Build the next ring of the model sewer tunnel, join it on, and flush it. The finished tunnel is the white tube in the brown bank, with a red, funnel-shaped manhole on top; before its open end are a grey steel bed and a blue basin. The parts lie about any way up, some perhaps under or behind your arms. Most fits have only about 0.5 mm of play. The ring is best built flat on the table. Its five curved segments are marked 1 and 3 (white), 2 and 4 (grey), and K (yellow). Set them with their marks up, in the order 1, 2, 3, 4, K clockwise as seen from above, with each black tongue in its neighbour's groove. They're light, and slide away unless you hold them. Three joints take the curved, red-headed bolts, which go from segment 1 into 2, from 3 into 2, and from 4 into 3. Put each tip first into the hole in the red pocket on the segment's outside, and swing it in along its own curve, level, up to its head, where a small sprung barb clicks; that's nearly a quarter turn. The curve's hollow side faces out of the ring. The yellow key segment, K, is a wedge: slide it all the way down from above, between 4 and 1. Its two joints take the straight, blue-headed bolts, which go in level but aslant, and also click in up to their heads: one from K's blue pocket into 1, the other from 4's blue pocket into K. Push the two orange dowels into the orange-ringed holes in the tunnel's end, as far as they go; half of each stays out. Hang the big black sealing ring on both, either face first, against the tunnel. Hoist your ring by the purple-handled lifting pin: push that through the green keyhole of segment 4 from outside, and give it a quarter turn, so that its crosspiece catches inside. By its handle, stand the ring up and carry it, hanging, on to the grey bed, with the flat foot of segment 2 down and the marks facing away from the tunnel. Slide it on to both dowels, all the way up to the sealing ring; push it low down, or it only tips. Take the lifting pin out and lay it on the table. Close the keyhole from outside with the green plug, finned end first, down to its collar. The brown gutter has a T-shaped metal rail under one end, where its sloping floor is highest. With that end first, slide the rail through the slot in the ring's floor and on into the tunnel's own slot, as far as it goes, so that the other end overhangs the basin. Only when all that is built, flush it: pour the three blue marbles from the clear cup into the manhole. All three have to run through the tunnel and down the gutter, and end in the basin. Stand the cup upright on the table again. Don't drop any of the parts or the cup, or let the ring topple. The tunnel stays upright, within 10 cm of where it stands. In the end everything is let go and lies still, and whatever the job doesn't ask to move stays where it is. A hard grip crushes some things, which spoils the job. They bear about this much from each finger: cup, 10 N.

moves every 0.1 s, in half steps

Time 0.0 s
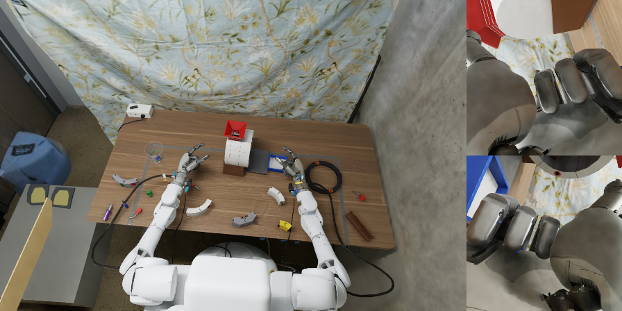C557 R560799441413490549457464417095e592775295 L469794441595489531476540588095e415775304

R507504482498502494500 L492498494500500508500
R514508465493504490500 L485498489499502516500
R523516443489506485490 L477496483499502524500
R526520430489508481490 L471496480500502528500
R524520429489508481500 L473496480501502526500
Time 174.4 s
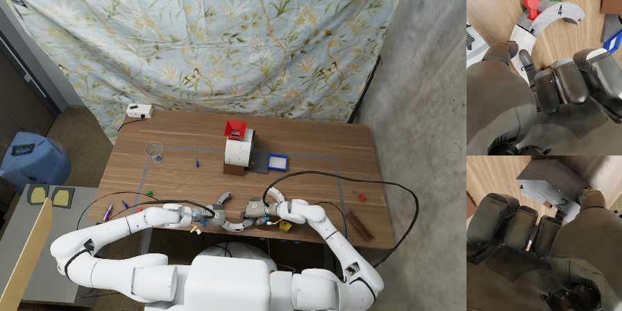C557 R523826367497600502583504445033e612761289 L482814362490592538595497532004e376727304

L446500507502462496500
L446502507502462496500
L444504503500458496500
L432504508500450496506e495504414
L422504510500444496506e498532390
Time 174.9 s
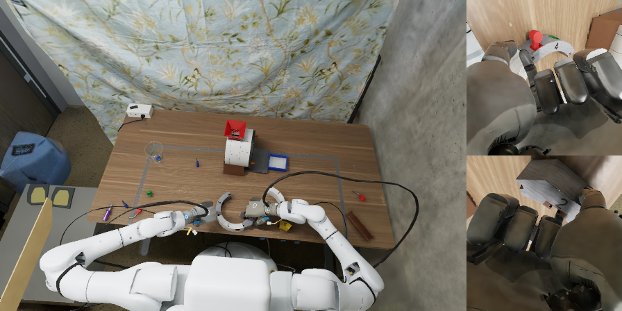C557 R523826367497600502583504445033e612761289 L471814365481591536582495557008e375725291

L414504511500440496505e503556372
L406504511500438496500e511566367
L418506505500446494500
L442500507502456494500
L447498513502458494505
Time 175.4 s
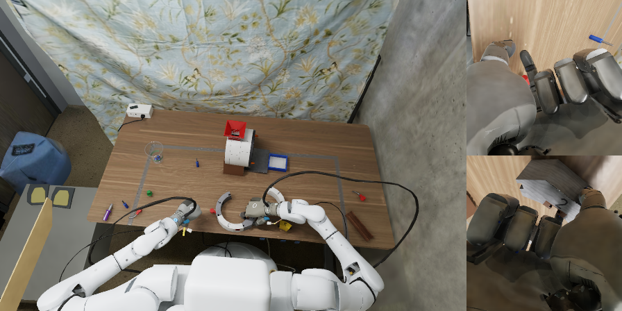C557 R523826367497600502583504445033e612761289 L452816368469591526551493586011e377736269

L449496515502460494505e519536453
L449498513502460494505e522538457
L451496515502460494500
L451496517504460496500
L451494519504460496500
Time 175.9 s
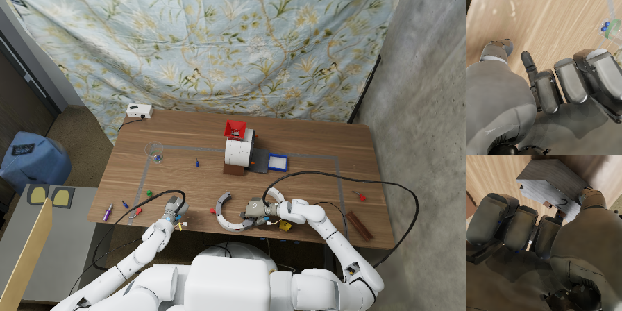C557 R523826367497600502583504445033e612761289 L437817370463592515518492598016e382744260

L453496519504460494500
L451496521504460494500
L449496521504460496506
L449496521504460496506
L451496523506460494505
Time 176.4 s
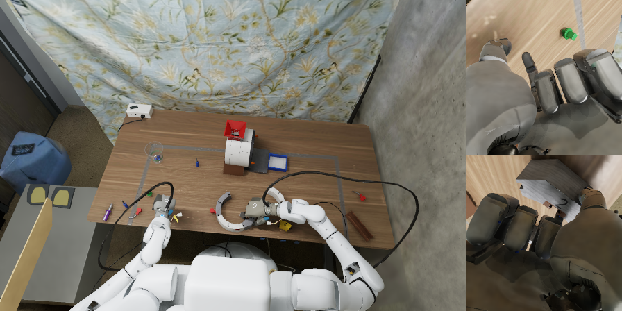C557 R523826367497600502583504445033e612761289 L423817373461592503484490598021e388753259

L451496523506460494500
L451496523504460496500
L451496525504460496500
L451496527506460494505
L451496525506460494505
